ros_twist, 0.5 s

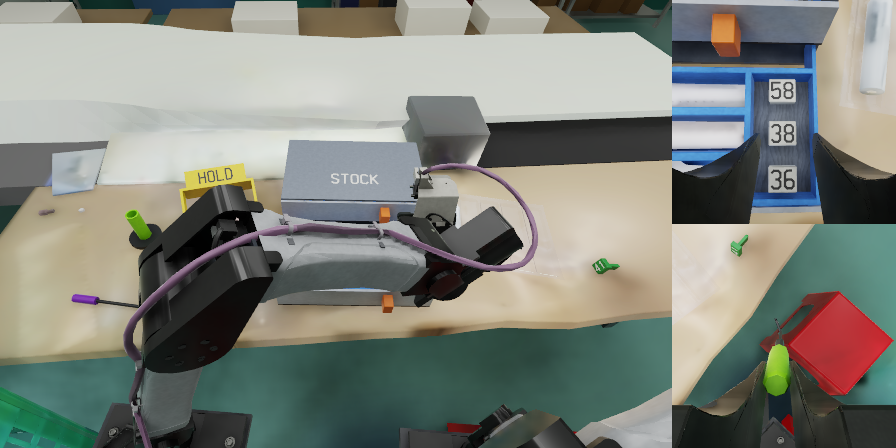R 153 -439 335, 51 -59 -63, -71 -70 8, 17. L 308 -135 119, 85 2 -53, 6 -100 6, 39. Camera -69 -6 628, 64 3 -77, 7 -100 2

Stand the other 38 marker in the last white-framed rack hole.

right_twist: {linear: {x: 0.002, y: 0.001, z: -0.002}, angular: {x: 0.00, y: -0.01, z: 0.01}}
right_gripper: {position: 0.000}
left_twist: {linear: {x: -0.001, y: 0.003, z: -0.014}, angular: {x: 0.02, y: 0.01, z: 0.01}}
left_gripper: {position: 0.040}
